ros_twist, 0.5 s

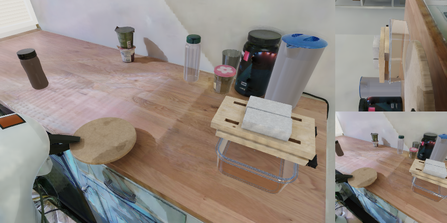R 219 82 47, 66 -75 -3, -2 2 -100, 9. Camera 1 -349 468, 68 40 -62, 49 -87 -1

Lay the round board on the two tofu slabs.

twist: {linear: {x: 0.037, y: -0.052, z: 0.163}, angular: {x: -0.01, y: -0.01, z: 0.00}}
gripper: {position: 0.000}
